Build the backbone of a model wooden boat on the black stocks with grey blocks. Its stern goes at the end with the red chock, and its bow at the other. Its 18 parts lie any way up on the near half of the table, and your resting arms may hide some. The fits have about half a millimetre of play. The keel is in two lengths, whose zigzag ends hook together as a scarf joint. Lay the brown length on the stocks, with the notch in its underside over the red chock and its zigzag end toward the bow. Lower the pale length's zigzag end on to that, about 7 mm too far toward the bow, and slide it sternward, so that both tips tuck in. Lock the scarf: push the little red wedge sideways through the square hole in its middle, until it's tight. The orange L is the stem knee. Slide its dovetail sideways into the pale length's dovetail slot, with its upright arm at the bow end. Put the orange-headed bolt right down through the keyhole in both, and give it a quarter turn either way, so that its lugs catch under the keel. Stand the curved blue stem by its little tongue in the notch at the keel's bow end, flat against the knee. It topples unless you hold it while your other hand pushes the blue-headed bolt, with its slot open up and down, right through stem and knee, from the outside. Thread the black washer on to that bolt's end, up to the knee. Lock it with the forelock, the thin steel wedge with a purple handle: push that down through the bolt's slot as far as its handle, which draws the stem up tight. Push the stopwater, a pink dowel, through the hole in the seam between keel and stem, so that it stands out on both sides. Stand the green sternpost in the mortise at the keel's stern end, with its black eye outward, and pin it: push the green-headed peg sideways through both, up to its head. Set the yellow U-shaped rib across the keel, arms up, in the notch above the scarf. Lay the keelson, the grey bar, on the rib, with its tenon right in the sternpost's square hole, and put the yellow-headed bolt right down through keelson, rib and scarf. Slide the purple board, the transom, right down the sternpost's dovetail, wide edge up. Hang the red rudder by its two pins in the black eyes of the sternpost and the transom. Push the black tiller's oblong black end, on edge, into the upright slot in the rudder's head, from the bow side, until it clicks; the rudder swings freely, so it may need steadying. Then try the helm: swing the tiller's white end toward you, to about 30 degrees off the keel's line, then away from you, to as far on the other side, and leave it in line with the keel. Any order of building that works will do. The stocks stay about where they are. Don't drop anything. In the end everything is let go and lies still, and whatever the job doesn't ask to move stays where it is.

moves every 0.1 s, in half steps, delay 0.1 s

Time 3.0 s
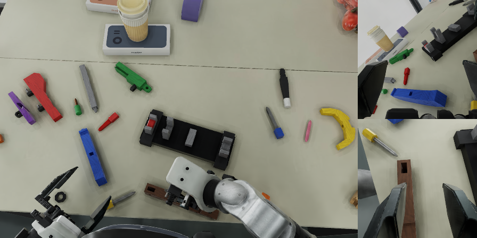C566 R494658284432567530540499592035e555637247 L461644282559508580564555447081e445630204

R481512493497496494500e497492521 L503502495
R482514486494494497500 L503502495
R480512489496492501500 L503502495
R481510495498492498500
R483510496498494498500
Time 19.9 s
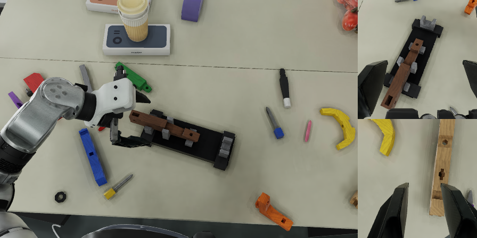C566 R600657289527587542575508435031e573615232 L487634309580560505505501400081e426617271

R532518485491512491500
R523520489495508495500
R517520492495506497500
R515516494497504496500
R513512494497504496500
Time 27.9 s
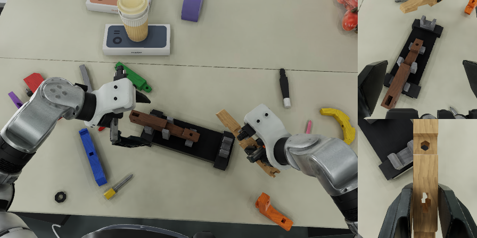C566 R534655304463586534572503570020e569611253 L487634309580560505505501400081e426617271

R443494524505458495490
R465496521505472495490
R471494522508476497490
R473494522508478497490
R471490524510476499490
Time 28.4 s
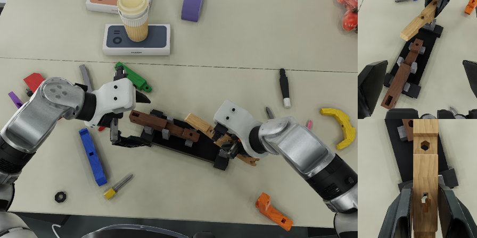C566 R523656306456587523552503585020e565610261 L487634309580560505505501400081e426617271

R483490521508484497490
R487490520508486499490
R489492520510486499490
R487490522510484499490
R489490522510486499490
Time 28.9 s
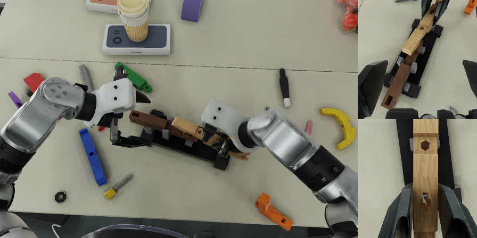C566 R519657307454587518541503591020e562610264 L487634309580560505505501400081e426617271

R491490521510486499490
R495494521510486499490
R497492521510488499490
R499490520510492499490
R500486518510496501490
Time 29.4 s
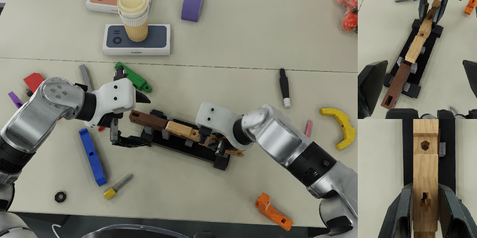C566 R517659308452587513532503595020e561610266 L487634309580560505505501400081e426617271

R502484518510498501490
R502482518510500501490
R504484518508502499490
R504484518508502499490
R504486516508502499490
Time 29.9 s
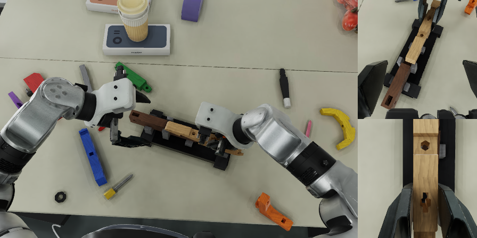C566 R517659309452587514531501595020e561610266 L487634309580560505505501400081e426617271

R501490510
R501494506
R499496504
hold
hold
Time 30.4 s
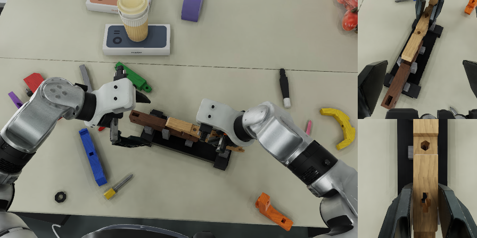C566 R517657310452586517531499595020e561609266 L487634309580560505505501400081e426617271

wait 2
R500502500
R500506500
R500510500
R500512498
R502514498
R501514496
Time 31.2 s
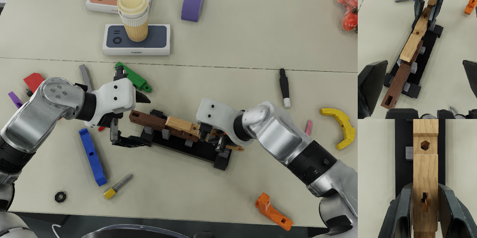C566 R517658311452586518531498595020e561610266 L487634309580560505505501400081e426617271

R501516496
R499516496
R499516496
R501518496
R501522496
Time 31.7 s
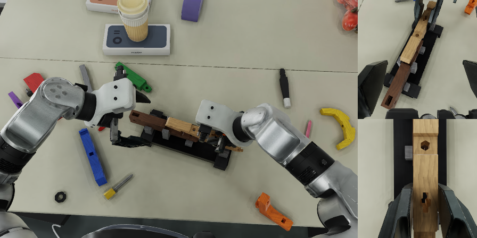C566 R517660311452586518531498595020e560611266 L487634309580560505505501400081e426617271

R501524496
R499520496
R496514499
R492510501
R490508501
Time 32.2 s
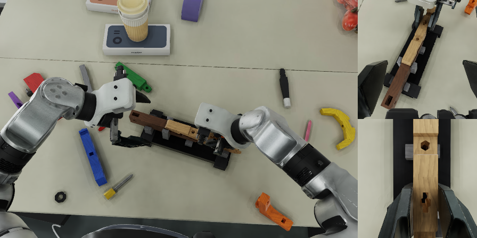C566 R516663311452586517531499595020e560612266 L487634309580560505505501400081e426617271

R492506501
R494504501
R494504501
R496504501
R496502501
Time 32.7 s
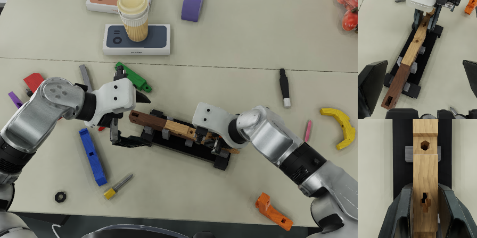C566 R515663311452586516531499595020e559612267 L487634309580560505505501400081e426617271

R496502501
R496502501
R494502501
R496502501
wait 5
R498500500500500500514 L498502500498496502500
R498500500500500500511 L496502503497494506500
R500500498498498500507 L491508505494488513486
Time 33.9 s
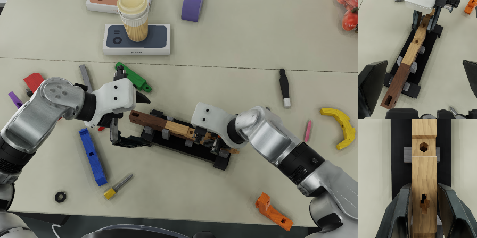C566 R515664311453586518531498595030e559612267 L487634309579561505506500400081e426616271

R503500495 L486514512492484517486
R509490495 L474526518487478524479
R515478492 L467532523484474528487
R519468491 L458540530482470533482
R517464490 L452548533481468535488
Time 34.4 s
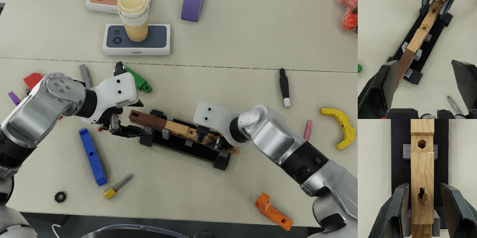C566 R517661311454587517531498595030e560611266 L483637312567573510520494402052e427613274

R517460490501500510500 L448550535481466537483
R518456487502498518500 L446552536483466537489
R513458490508496527500 L446552536483466537487
R505464491509496535500 L444554536483466539492
R497470494512496541500 L444554536483466539495
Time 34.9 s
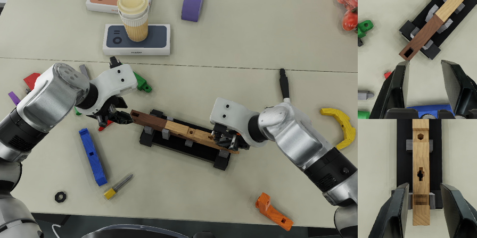C566 R522654309443580519531499595030e565609260 L473646320544589512543491410029e432609279

R496472499514496544500 L442556534481466539500
R498476500514496546500 L444554530483468537500
R500478502516496544500 L447552527485470534500
R501482504512498531500 L462536515489478524500
R504484501512500531500 L469532512491482521500
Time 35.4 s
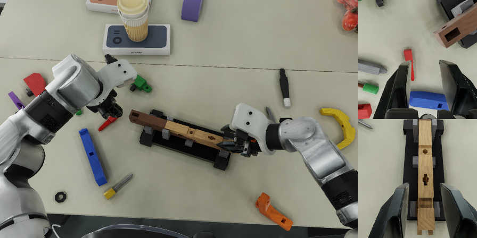C566 R521651308423558524529499596030e568614253 L465656326520598509563494422028e440608285

R508488497511498533500 L473528512493484519500
R508490497508500527500 L481522511494488515500
R514488496507500523500 L481516509498492512500
R517490494505500520500 L487512506497494510500
R517492494504500518500 L491508505499496508500
